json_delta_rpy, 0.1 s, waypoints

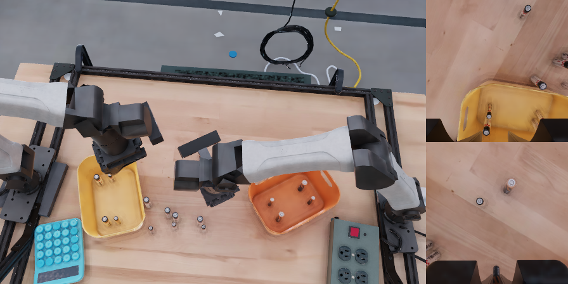R -15 -14 63, 29 15 -95, 52 -86 2, 7. L 28 239 118, 6 -13 -99, -89 -46 0, 34. Camera -307 -7 967, 44 1 -90, 7 -100 2

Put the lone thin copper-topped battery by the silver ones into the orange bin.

{"right": {"position": {"x": 0.2, "y": -36.6, "z": 60.6}, "rotation": {"roll": 0.6, "pitch": 0.0, "yaw": -3.8}, "grip": 0.00}, "left": {"position": {"x": 8.3, "y": -42.1, "z": 19.7}, "rotation": {"roll": 0.5, "pitch": -1.6, "yaw": 7.0}, "grip": 0.46}}
